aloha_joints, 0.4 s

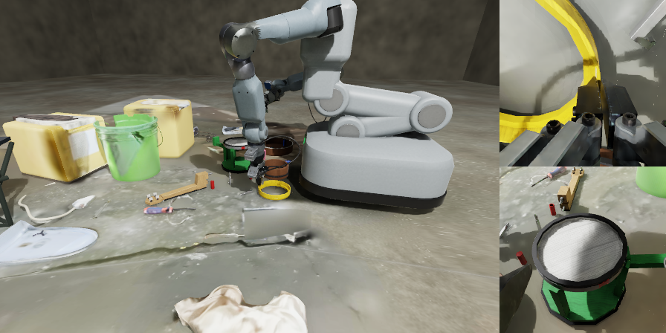R joints -88 42 30 106 21 -5 -47, 358 -180 272, 44 75 -50, 86 -51 0, 101. L joints -11 -51 124 -95 140 -9 1, 230 204 32, -4 -26 -97, 99 -17 1, 3. Camera 43 1275 603, 20 -89 -40, -98 -22 0
[-0.197, -0.893, 2.168, -1.661, 2.441, -0.165, 0.020, 0.03, -1.544, 0.739, 0.529, 1.844, 0.369, -0.079, -0.814, 1.00]

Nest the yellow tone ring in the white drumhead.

[-0.317, -0.835, 2.203, -1.788, 2.453, -0.207, -0.006, 0.00, -1.544, 0.739, 0.529, 1.844, 0.369, -0.079, -0.814, 1.00]
